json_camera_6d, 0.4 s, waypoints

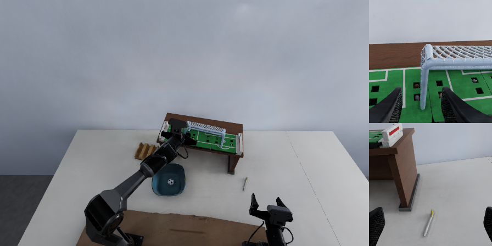R 352 328 758, 12 -54 83, 99 15 -4, 100. L -6 46 840, 25 -27 93, 95 25 -19, 41. Camera 987, 1 -66 -75
{"right": {"position": [0.352, 0.328, 0.758], "rotation": [0.101, -0.829, -0.550, 0.988, 0.149, -0.045], "gripper": 0.100}, "left": {"position": [-0.006, 0.046, 0.840], "rotation": [0.177, -0.932, -0.318, 0.951, 0.245, -0.189], "gripper": 0.041}}

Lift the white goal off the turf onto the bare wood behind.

{"right": {"position": [0.352, 0.328, 0.758], "rotation": [0.101, -0.829, -0.550, 0.988, 0.149, -0.045], "gripper": 0.100}, "left": {"position": [0.004, 0.027, 0.869], "rotation": [0.167, -0.928, -0.334, 0.951, 0.242, -0.195], "gripper": 0.040}}
